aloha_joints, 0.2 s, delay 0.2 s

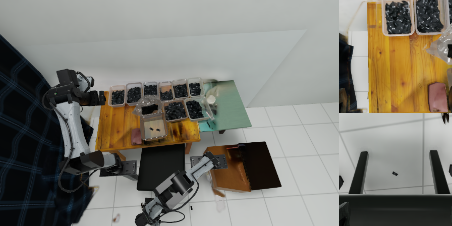R joints 124 144 81 -35 7 -48, -190 51 328, 17 -3 -99, 13 99 -1, 97. L joints 14 76 99 -83 5 12, 275 316 799, 51 3 -86, 2 -100 -3, 98. Camera -178 -47 1428, 49 -1 -87, -6 -100 -2
[0.241, 1.328, 1.735, -1.449, 0.090, 0.203, 1.00, 2.166, 2.507, 1.414, -0.604, 0.122, -0.841, 0.98]

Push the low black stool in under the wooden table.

[0.241, 1.328, 1.735, -1.449, 0.090, 0.203, 1.00, 2.176, 2.688, 1.433, -0.474, 0.176, -0.846, 1.00]
